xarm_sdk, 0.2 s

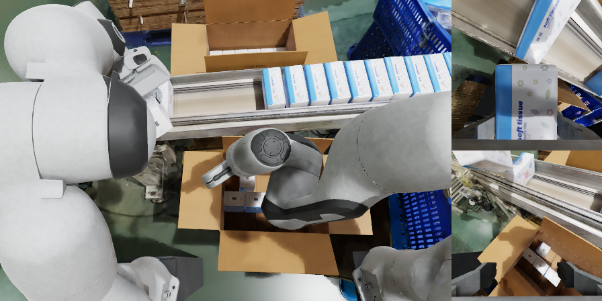R 295 76 140, 21 25 -94, 56 -82 -9, 77. L 467 303 168, -46 -38 -80, 46 -87 16, 48. Camera 49 80 906, 35 1 -94, -4 -100 -3
right.set_servo_cartesian([295.4, 75.5, 139.5, -174.4, -18.4, 32.4])
right.set_gripper_position(838)
left.set_servo_cartesian([466.9, 302.6, 168.1, 169.0, 35.2, 21.6])
left.set_gripper_position(520)

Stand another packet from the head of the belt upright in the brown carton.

right.set_servo_cartesian([301.3, 95.9, 159.2, -176.0, -19.7, 36.5])
right.set_gripper_position(849)
left.set_servo_cartesian([447.1, 286.6, 163.6, 169.2, 42.3, 26.2])
left.set_gripper_position(486)
